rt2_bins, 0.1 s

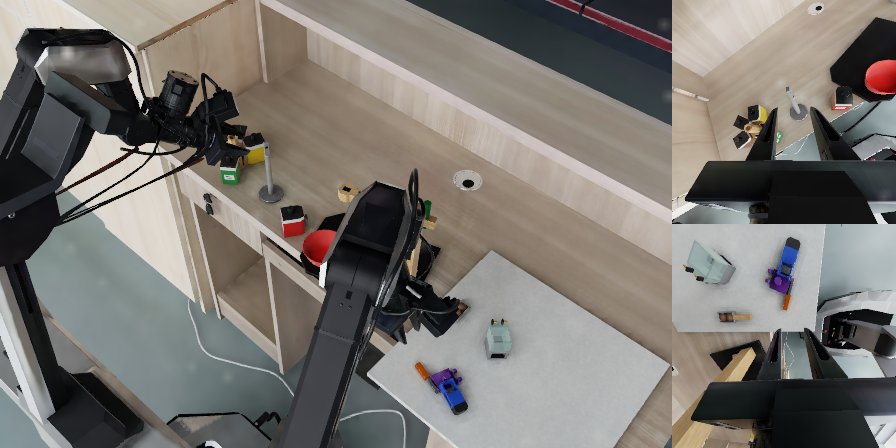R 377 -253 126, 7 -30 -95, -99 6 -9, 27. L 486 239 178, 76 -32 -56, -52 -83 -23, 39. Camera -151 -547 1073, 50 43 -75, 65 -76 0

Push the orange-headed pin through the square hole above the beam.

0 129 126 122 133 130 123 187 129 136 127 124 135 140 159
